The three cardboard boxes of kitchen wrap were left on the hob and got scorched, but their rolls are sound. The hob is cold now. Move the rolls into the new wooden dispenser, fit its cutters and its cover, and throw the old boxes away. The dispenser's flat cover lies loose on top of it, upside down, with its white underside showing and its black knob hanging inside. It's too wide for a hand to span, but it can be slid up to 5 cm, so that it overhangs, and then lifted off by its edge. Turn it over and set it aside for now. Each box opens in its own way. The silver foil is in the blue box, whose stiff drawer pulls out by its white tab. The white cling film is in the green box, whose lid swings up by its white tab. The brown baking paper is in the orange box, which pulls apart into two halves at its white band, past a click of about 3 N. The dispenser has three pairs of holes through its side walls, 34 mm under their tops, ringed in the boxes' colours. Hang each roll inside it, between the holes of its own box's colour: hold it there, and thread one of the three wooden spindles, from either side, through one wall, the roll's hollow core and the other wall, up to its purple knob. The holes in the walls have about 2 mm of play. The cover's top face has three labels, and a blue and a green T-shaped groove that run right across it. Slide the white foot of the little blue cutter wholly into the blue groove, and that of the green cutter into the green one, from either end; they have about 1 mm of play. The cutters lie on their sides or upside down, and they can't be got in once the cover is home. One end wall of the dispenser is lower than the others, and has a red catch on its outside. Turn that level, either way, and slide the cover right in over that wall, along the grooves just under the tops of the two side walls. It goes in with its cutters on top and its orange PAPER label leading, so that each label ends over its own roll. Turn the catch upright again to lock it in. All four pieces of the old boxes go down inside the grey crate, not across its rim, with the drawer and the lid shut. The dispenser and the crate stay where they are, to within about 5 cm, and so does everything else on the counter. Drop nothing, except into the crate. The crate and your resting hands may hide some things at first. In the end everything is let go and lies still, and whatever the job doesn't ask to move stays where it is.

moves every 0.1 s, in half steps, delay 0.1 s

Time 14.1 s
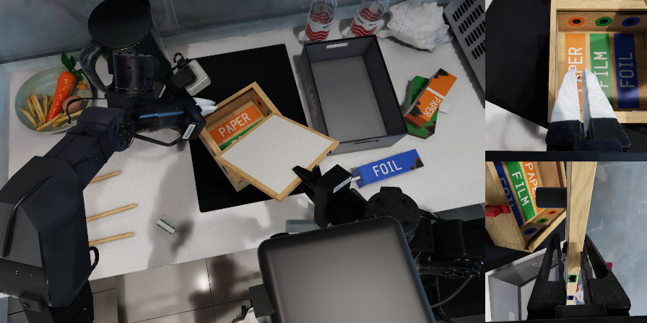C573 R522628287442543569503416554009 L483642326563565543557500418000

R499492502448538565492
R499492502447540567492
R499490504447540567492
R499490504447540567492
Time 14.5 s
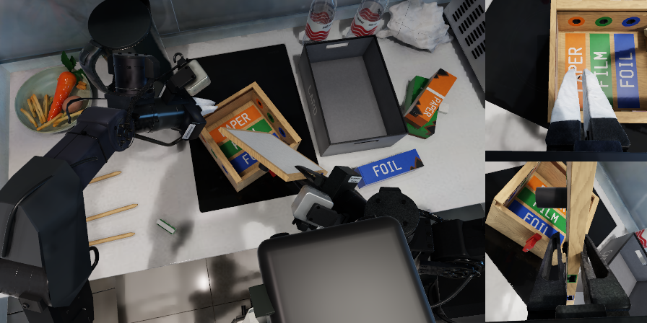C573 R522629287442543569554457572009 L483642326563565543557500418000

R499490504447540567492
R497488503449540567492 L514488487496500493540
R497488503449540567492 L528476474491500487540
R497488503453536560492 L539462461485500486536
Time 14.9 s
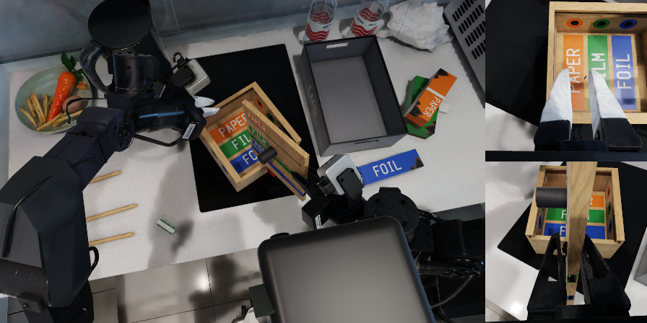C573 R522629287442543569581518556009 L485641325565563542558495419030

R499490502459532553492 L548454453484502483517
R499490504468524543492 L542458458485502486506
R497490503467524545492 L537460454485502486500
R499490504462530550492 L539458448481500485500
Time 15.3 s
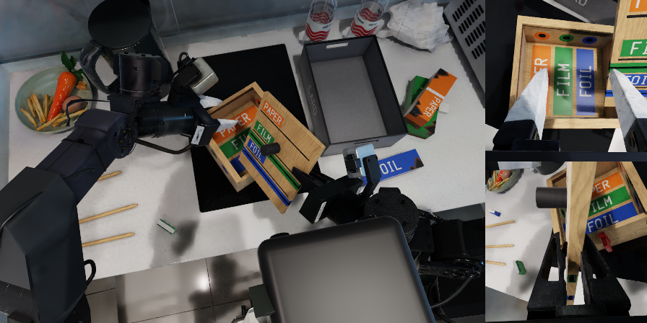C573 R522629287441543568576558529009 L492633317571560535557480420047

R499490504468526543492 L536460452483502485500
R499490502471524540492 L535464455487504488500
R499490504471524540492 L532474459488504491500
R499490504477520533492 L529478460489506493500
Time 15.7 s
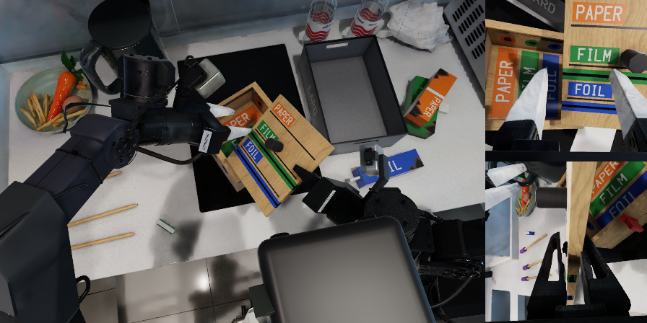C573 R522629287442543569558581499009 L499626309577557529554466423047

R499490504480516528492 L523482467489506493500
R499490504486512521492 L519486476493504494500
R499490504490508516492 L517492482497504497500
R499490504491508516492 L519494484499506498500
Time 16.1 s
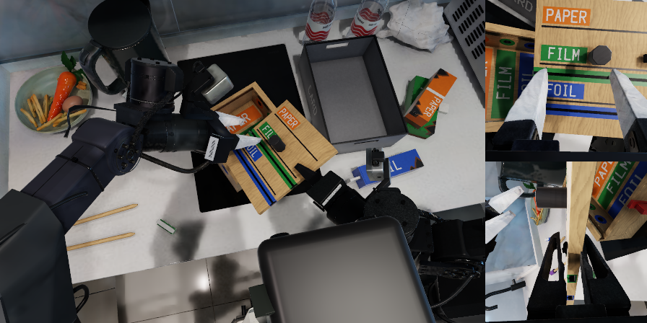C573 R522629287442544568547587484009 L502624304580556524550461423047

R499488504492508514492 L519498484499506498500
R499488504494508515492 L516502486499506498500
R499490504494508513492 L516502486501506498500
R499488504492508514492 L516502486500506500500
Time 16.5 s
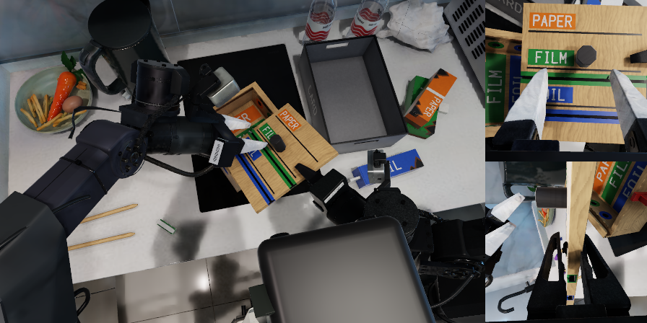C573 R522629287441543569539589477009 L505624302581555521547460421047

R499492504493506511492 L514500487500506500500
R499490504498504508492 L508500494
R499488504500502506492 L505502497
R499488504 L505500497
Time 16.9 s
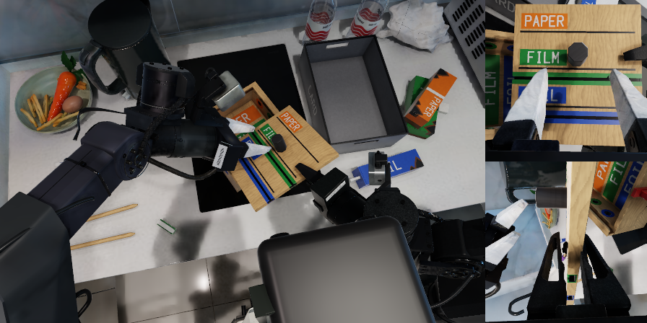C573 R522629287442544569536590473009 L506624300581555519546460421047

R499490504 L505500497
R499488504 L503500497
R499490502
R499494502
R499496502
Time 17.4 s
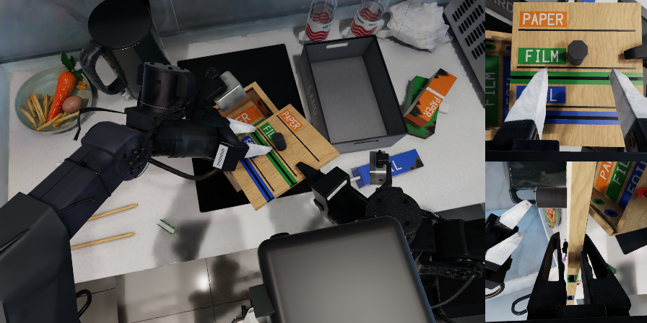C573 R522628287441542569534590473009 L506623300582555519545460420047

hold
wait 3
L516510502
L528518503
L532522504
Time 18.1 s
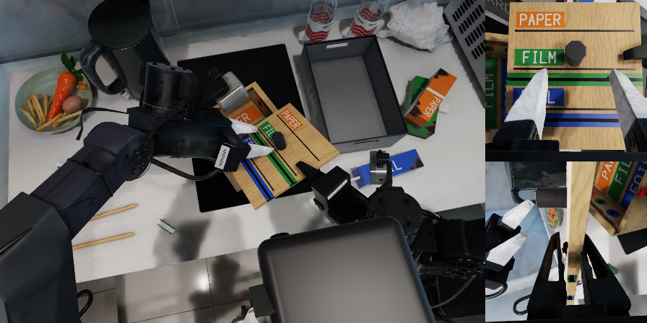C573 R522628287441542569534590473009 L509624300582554518544460419047

L524522504
L519520505
L515516504
L513514506
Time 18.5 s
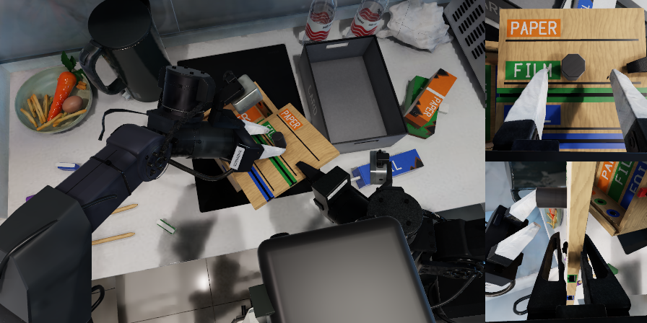C573 R522628287441542569534590473009 L513627301582554518544460419047

L511514505
L513512506
L513510506
L509508505
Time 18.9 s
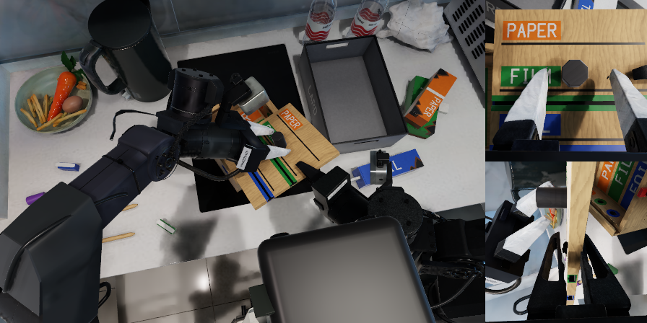C573 R522628287441542569534590473009 L516629301582554517544460420047

L505504503500498500460
L501502504500498500460
L499500504500498500466
L500500500500500500481
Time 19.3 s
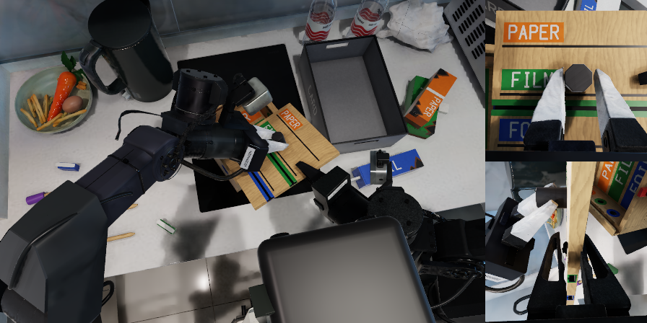C573 R522628287441542569534590473009 L516630302582555519545461420020

L500500500500500500481
L502500501500500500481
L500500500
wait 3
R500500500500500500528
R500500500500500500528 L501500502
R500502500501500498521
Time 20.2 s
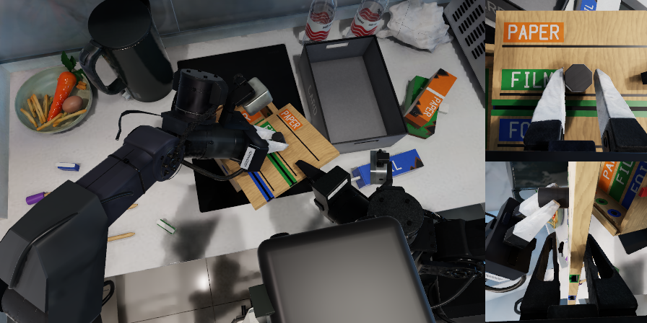C573 R522627287441541569532591474032 L516631302581556518545460420020

R501506498
R513496483 L499490502
R527486468 L499490502
R530480467501498498537 L499492502
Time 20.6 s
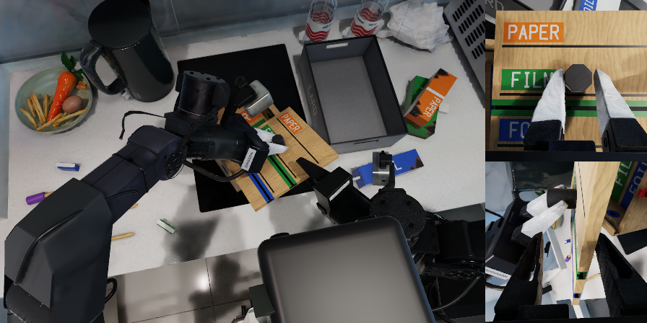C573 R524625285442542570533591473035 L516631301581556517545459420020

R526482474501498498537 L499494502
R513494499501500490523
R501500521500500485505
R497504551499502479500 L485508510499492504490
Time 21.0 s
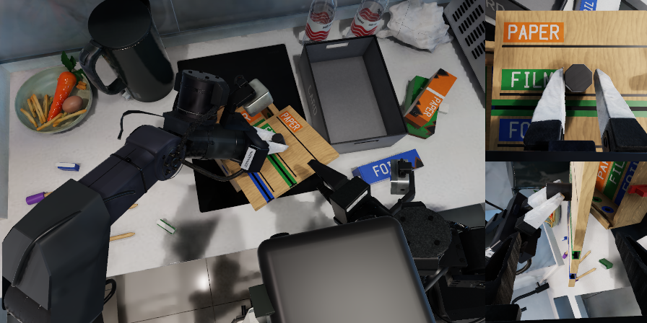C573 R527623284443545569538589474071 L516631302581556518545460420020

R500510568499504473500 L471516523500484508490
R502510563498506477500 L469518523500484508490
R508512562495506478500 L463522523497482510490
R515514568494504476500 L458524526497478510490
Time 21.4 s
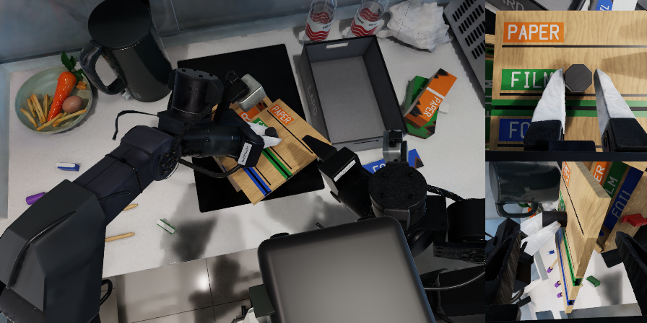C573 R527625295452554569551581472071 L512632306577559526554462425020

R521514576495506474500 L451524530497476510490
R516510550496506482500 L466518518498486508490
R523510545493504486500 L464518517498486508490
R534512552488502482500 L457520522497480510490
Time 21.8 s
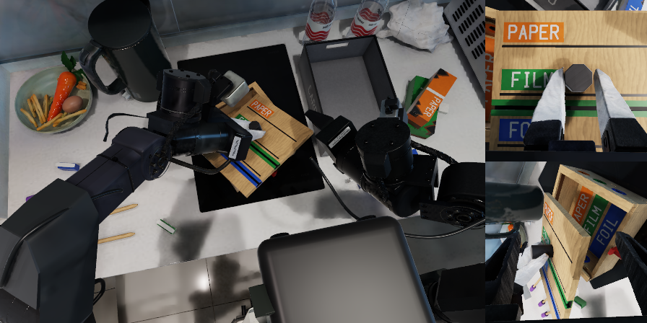C573 R531627306461563568560573468071 L505635310570563534565465432020

R546512568489508480500 L448522525497476510490
R529508545493506486500 L462516517498484506490
R535512538491504487500 L463516515498484508490
R546514543487502486500 L454518517499480510490
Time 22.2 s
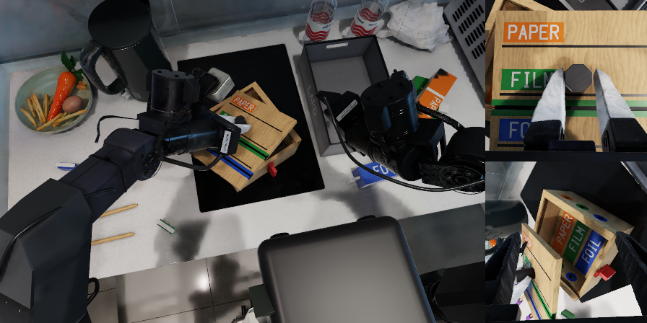C573 R537628315469570564567564462071 L498638314562567542574468441020

R560514555486508484500 L447520521499476510490
R540510538490506489500 L461516514498484506490
R541512534490504489500 L461514512498484506490
R550518536487502486500 L451516514498478508490
